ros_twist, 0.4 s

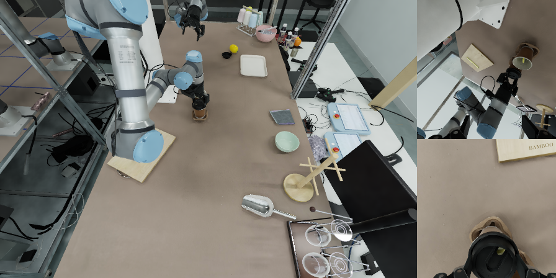R 314 -261 134, 4 4 -100, -86 51 -1, 74. L 250 -5 403, -9 -87 -48, 87 16 -46, 87. Camera 413 -1070 914, -3 57 -82, 100 6 1

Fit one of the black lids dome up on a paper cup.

right_twist: {linear: {x: 0.000, y: 0.001, z: 0.001}, angular: {x: -0.01, y: 0.00, z: -0.01}}
right_gripper: {position: 0.043}
left_twist: {linear: {x: 0.000, y: 0.000, z: 0.000}, angular: {x: 0.00, y: 0.00, z: 0.00}}
left_gripper: {position: 0.088}
